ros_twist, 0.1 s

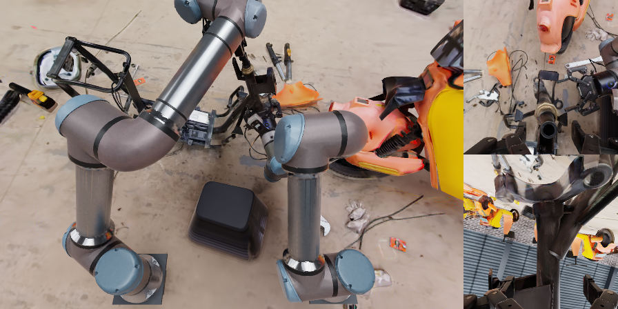R 635 -91 413, 97 23 3, -21 94 -28, 87. L 668 -20 626, 9 -27 -96, -99 5 -11, 61. Camera -91 31 1201, 51 -2 -86, 0 -100 2

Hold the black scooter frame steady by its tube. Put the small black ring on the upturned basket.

right_twist: {linear: {x: 0.086, y: 0.021, z: 0.001}, angular: {x: 0.01, y: -0.06, z: -0.25}}
right_gripper: {position: 0.064}
left_twist: {linear: {x: 0.008, y: -0.024, z: -0.097}, angular: {x: 0.00, y: 0.00, z: 0.00}}
left_gripper: {position: 0.050}
